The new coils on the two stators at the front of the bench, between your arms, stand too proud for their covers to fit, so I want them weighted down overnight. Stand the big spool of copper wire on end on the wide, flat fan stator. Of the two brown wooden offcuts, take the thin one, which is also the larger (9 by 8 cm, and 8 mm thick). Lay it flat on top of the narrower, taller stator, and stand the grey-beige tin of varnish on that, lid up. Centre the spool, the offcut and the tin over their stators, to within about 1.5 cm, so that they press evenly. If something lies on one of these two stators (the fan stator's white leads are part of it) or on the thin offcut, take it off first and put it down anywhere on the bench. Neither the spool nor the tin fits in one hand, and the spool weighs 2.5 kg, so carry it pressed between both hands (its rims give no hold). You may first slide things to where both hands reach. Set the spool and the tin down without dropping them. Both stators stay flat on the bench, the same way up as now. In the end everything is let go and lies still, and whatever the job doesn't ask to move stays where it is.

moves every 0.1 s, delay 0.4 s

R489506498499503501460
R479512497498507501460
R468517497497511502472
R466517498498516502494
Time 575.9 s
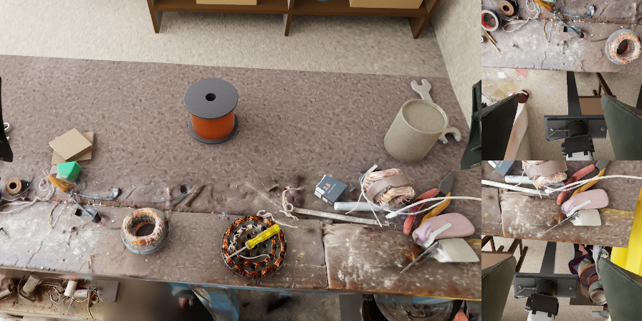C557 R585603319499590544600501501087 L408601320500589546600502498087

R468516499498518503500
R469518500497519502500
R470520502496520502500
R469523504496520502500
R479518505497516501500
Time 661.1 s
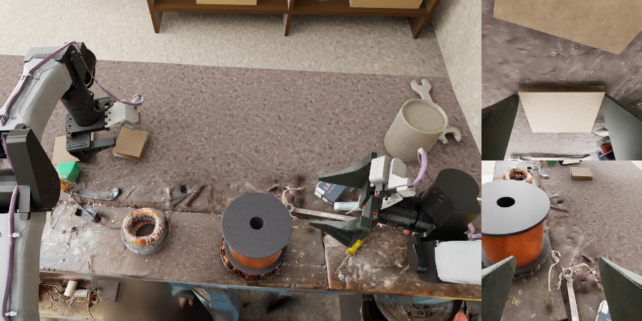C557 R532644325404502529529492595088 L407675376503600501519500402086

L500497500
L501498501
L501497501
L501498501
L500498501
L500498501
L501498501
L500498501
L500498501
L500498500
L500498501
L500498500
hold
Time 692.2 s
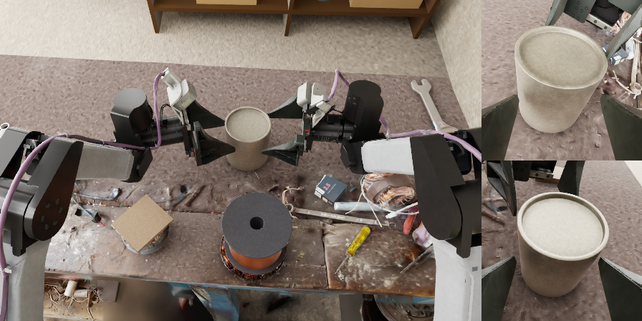C557 R511653369401506514513485598088 L492654369596505526526480406086

R474498480500491501500 L523493486502506499500
R468497474500487501500 L528491480502510499500
R469497474500487501495 L527491480502510499495
R469497475500488501495 L527491481502509499495
R469497475500488501495 L527491480502509499495
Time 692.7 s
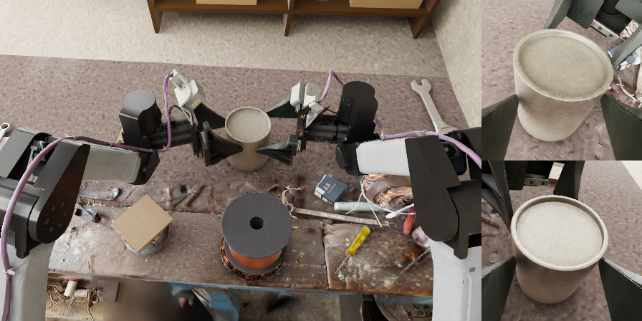C557 R508653370402507518516484597088 L495655370595506531531479407086

R469497475500488501506 L527491481502509499506
R469497475500488501500 L527491480502510499500
R473488480503489502500 L524481486505508498500
R477480486506491502500 L520472491508507497500
R477474486506491502500 L520466491508507497500
R477468485506491502500 L520460491508507497500
R477462485506491502500 L520453490508507497500
R477456486507491502500 L520447491509507496500
R477457487508491503500 L520449492511507496500
R477458488510490503500 L520450493512506495500
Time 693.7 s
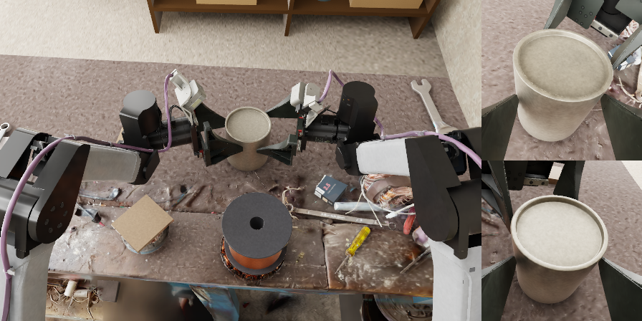C557 R508653370402507518516485597088 L495655370595507531531479407086

R477461488510490503500 L520453493512506495500
R477462488510490503500 L520455493512507495500
R477463488510490503500 L520455493512507495500
R477463488510490503500 L520455493512507495500
R477463488510490503500 L520455493512507495500
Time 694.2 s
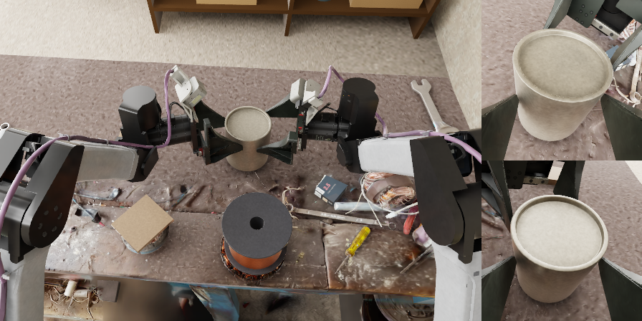C557 R508651369402508518517488598088 L495653369595509530531477408086

R477463488510490503500 L520455493512507495500
R474458485513490504500 L518451489512506495500
R471452482515489504500 L517447486512506495500
R467446477514488504500 L513446481510506496500
R464443472512488504500 L510449476508506496500
R458447463509487503500 L502453470506505496500
R454453455507486502500 L496457465504504496500
R450453451507485503500 L490461461504503497500
R457457460508486503500 L498465470505504497500
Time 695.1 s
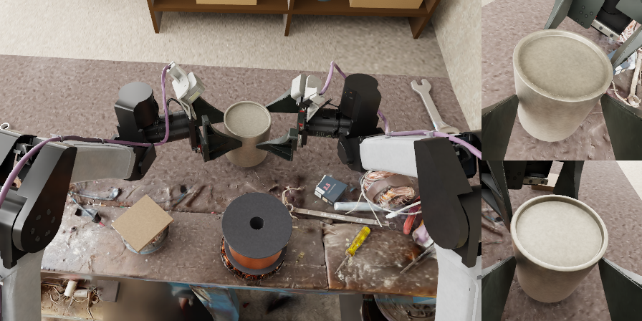C557 R508646369402506517516484597088 L494648369595507532533480408086

R457455459509486504500 L496466471506504497500
R462459463509487504500 L501470475506504497500
R456456457508486504500 L494470470505503497500
R453451453509485504500 L489468467506503497500
R459454459509486504500 L495471473506504497500
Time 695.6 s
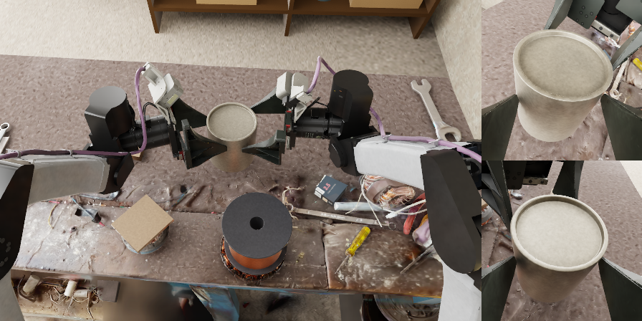C557 R500640361401507513512485598088 L487641360593507536536480409086

R466456465509488505500 L502474480506505497500
R464457461508487505500 L499476477505504497500
R456456452507486505500 L490476468504503498500
R460455456508486505500 L493476472504504498500
R468456463508488505500 L501476480505505498500
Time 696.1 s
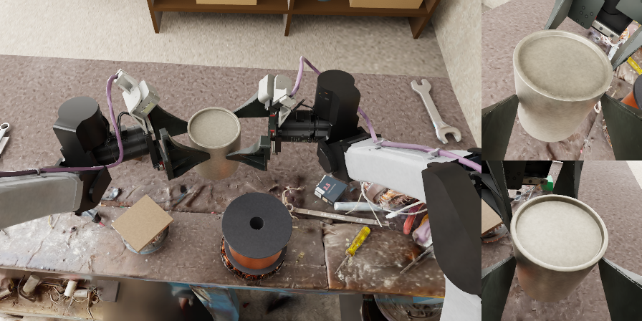C557 R492634354401507509508485599088 L479636352591507540541480411086

R465459459508487505500 L497480477505504498500
R457459450507485505500 L487483468504503498500
R461460454508486505500 L491483472504504498500
R471462463508488505500 L501484482504506498500
R469463460507488506500 L499487479503505499500
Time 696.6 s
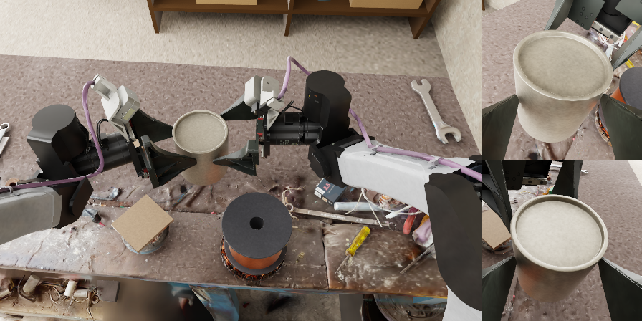C557 R486631348400506505504484599088 L473632346590506544544481412086

R460464451507486506500 L489490470502503499500
R453464443507485506500 L481490463503502499500
R462462453508486506500 L490489473504504499500
R463463453508487507500 L490490474504504499500
R459464450508486507500 L487492471504504499500
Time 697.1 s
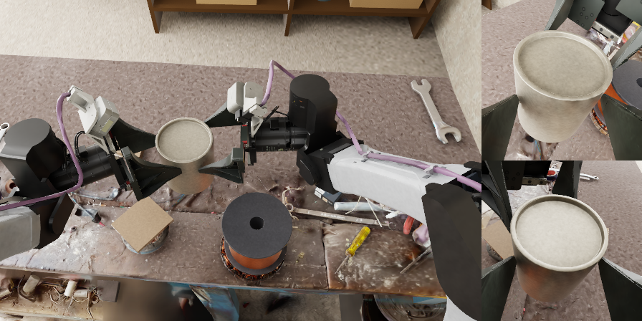C557 R479629342400507501500485599088 L466630339588506548548480415086

R452465445507485507500 L480494465503502499500
R450464446507485508500 L479494465503502499500
R451464450508485509500 L481495468503502500500
R458463457508486509500 L488495475503504500500
R463471462507487508500 L493500481503504500500
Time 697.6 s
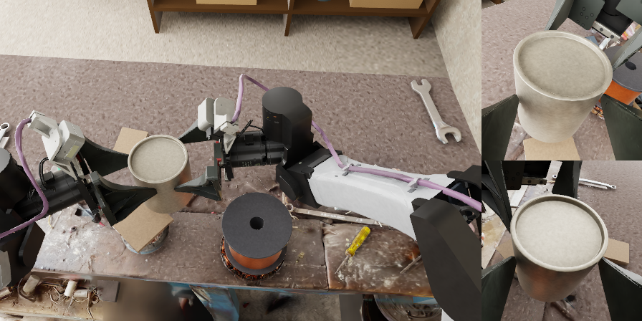C557 R469629332400507495494485599088 L456630329585506553553480418086

R467477465506487507500 L496504485502505500500
R469481466506487507500 L498506485502505500500
R471479467506488507500 L500503488502505500500
R475479469506488507500 L503503490501506499500
R477479470505488507500 L505503493501506499500
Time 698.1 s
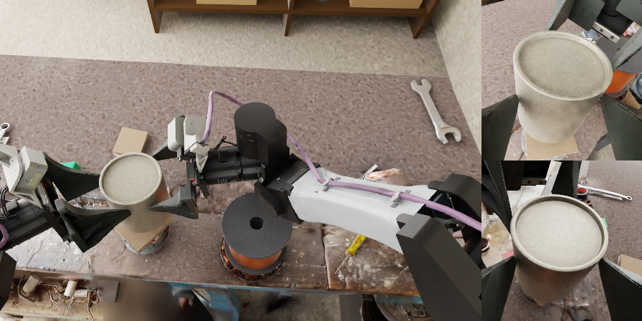C557 R460628324401506491490485598088 L448630320582505557557481420086

R478482471505489507500 L506506493500507499500
R480484470504489506500 L506508494498507499500
R480485469504489505500 L507509493498507498500
R481486468504488505500 L507509493498507498500
R481484468504488506500 L507508493497507498500
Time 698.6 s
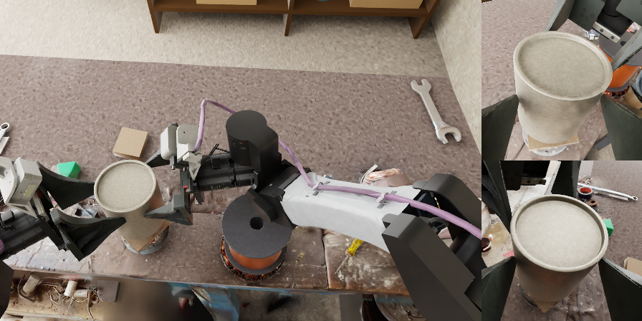C557 R458631322401507490489485598088 L445633318581505559558481421086

R481482468504488506500 L507505492498507499500
R481479468505488506500 L507503492499506499500
R481479468505488506500 L507502492499506499500
R481478468505488506500 L507502492499506499500
R481478468505488506500 L507501493499506499500
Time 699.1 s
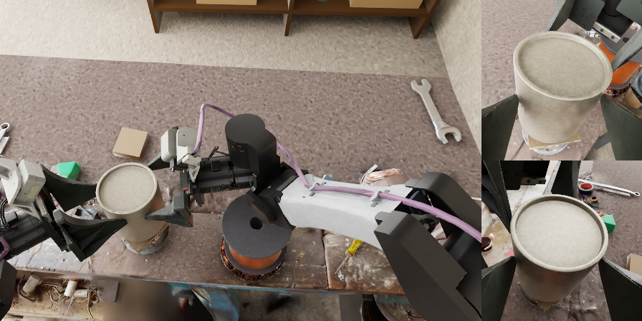C557 R457634323401507490489486598088 L445635318581505558558480421086

R481478468505488506500 L507501493499506499500
R481478468505488506500 L507501493499506499500
R481478468506488506500 L507501493499506499500
R481482467506488507500 L507505492499506498500
R481486466506488507500 L507510491499506498500
R480490466505488506500 L506514490498506498500
R480493466504488505500 L506517490497506498500
R480492467504488505500 L506513490497506498500
R481490467503488505500 L507509491497506498500
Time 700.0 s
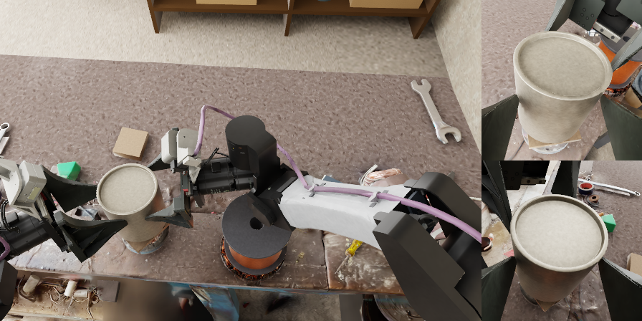C557 R458635323401507491490486598087 L445636318581505558558481421086

R481491467502488504500 L507508490496506498500
R481491467502488504500 L507508491496506498500
R481493467502488503500 L507509490496506498500
R482496467501488503500 L507510490495506498500
R482499467500488502500 L507511490494505498500
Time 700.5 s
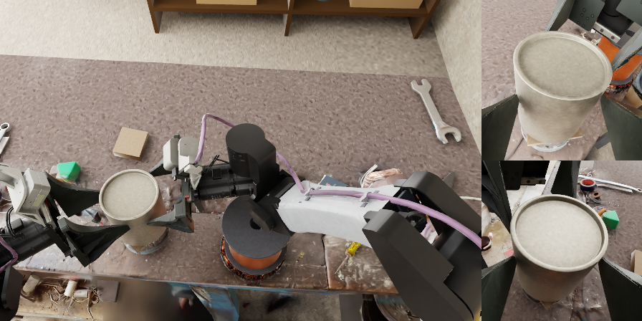C557 R458638322401507491490486598087 L445639318581505558558480421086

R482501466500488501500 L507512489494505498500
R482500467500488502500 L507512489494505498500
R482500467500488502500 L507512490494505498500
R482500466500488501500 L507512490494505498500
R482500467500488501500 L507512490494505498500
R482500467500488502500 L507511490494505497500
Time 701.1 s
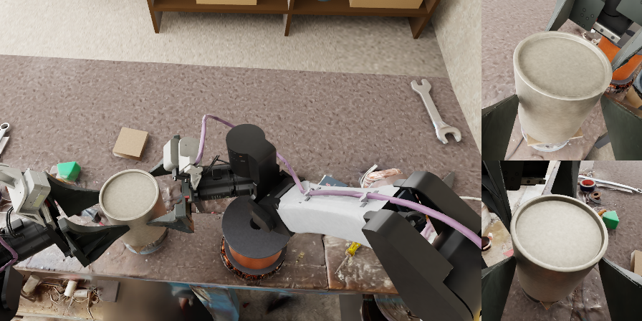C557 R458638322401507491490486598088 L445639318581505558558481421086

R482500467500488502500 L507512490494505497500
R482500467500488501500 L507512490494505497500
R482500467500488501500 L507512489494505498500
R482500467500488502500 L507512490494506498500
R491500479500492501514 L502507492496504499514
R500500492500497500500 L498503495498501499500
R505500500500500500500 L495498498501500500500
R519495501 L484495490
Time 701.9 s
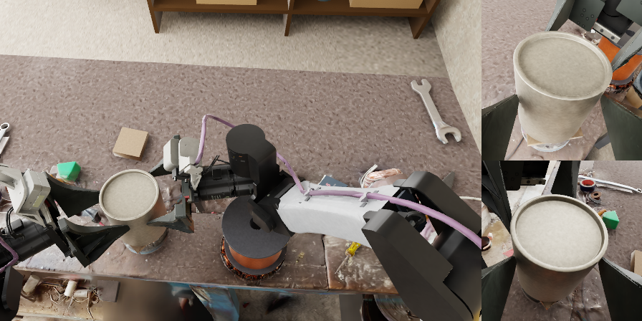C557 R458638322401507491490486598087 L445639318581505558558481421086

R533491501 L473493481
R537485500 L471489479503503500500
R533468510502500502500 L470474489508499503500
R527457517502502502500 L467463500511494505500
R523449522503504503500 L460455508512487508500
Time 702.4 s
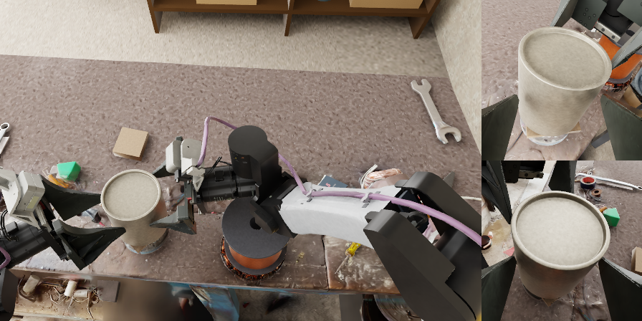C557 R459639322401508491490486599088 L444639316580506559559478422086

R521441527505505504500 L457455511508484506500
R513449521507503505500 L470470508506489504500
R506461512507500505500 L484485505503495503500
R501475504505498504500 L493497502
R500481503504498503500 L493498503
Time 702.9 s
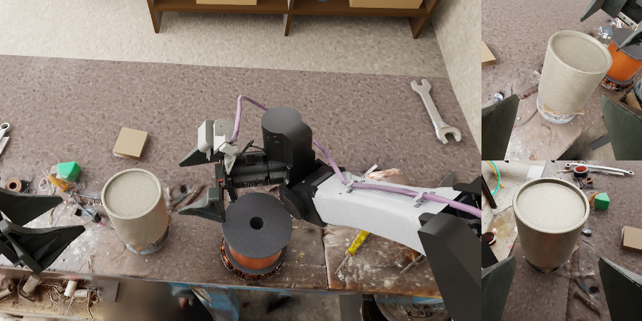C557 R472633327401511496495492600088 L428629313570507571570476433086

R500481503504498503500 L493498503502499502500
R500481504504499503500 L493498503
R501484503504499503500 L496498502
R502490502503499502500 L498499501
R501492501
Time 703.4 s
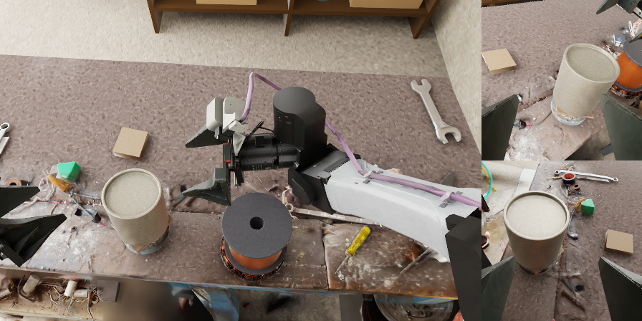C557 R474626330400510499498490599088 L424624314566507575574479436086

R500493500
R500495500
R500498500
hold
hold
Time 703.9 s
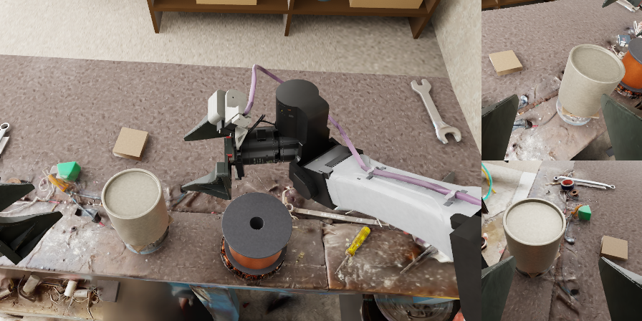C557 R475623331400508498497487599088 L422623315565507576576482437086

hold
hold
hold
hold
hold
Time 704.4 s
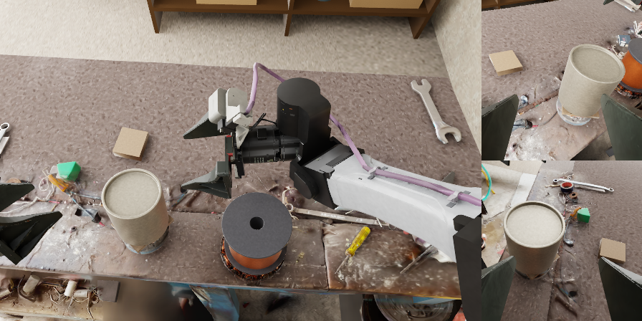C557 R475621331400507497496486599088 L422623315565507576576482437086

hold
hold
hold
hold
hold
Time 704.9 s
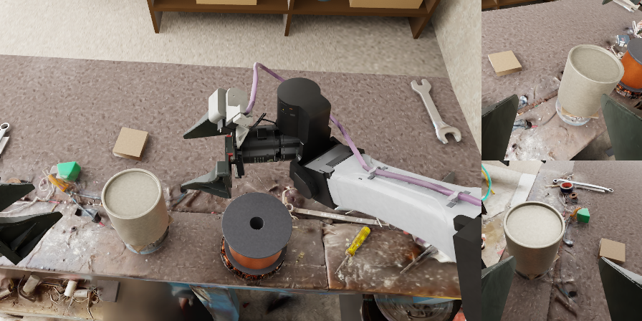C557 R475621331400507497496486599088 L422623314565507576575482437086

hold
hold
hold
hold
hold
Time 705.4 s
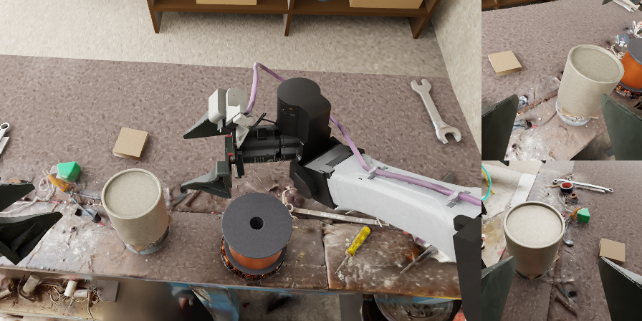C557 R475621331400507497496486599088 L422623314565507576575482437086

done
